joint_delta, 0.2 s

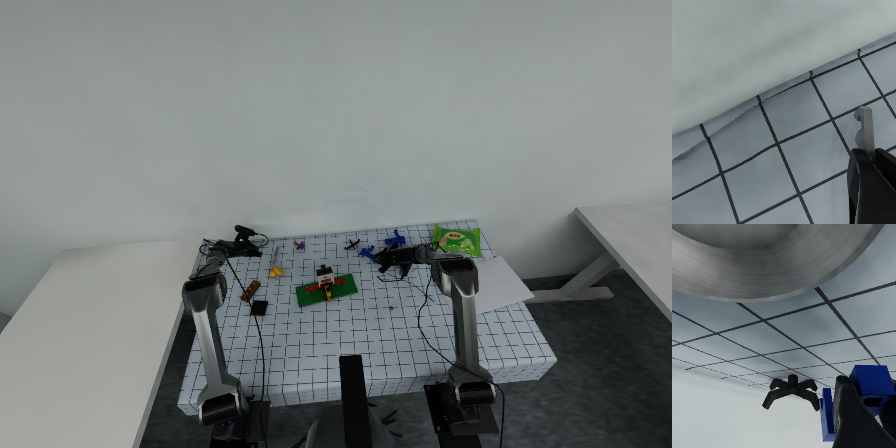R joints 2 140 -85 77 37 59, 509 -162 47, 41 58 -70, -83 55 -3, 16. L joints 14 143 -106 -49 32 75, 591 348 55, 57 -28 -77, -44 -90 0, 5. Camera -113 7 984, 66 -1 -75, -5 -100 -3

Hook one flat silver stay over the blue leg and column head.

R503486492440547504484 L463476510526524481495
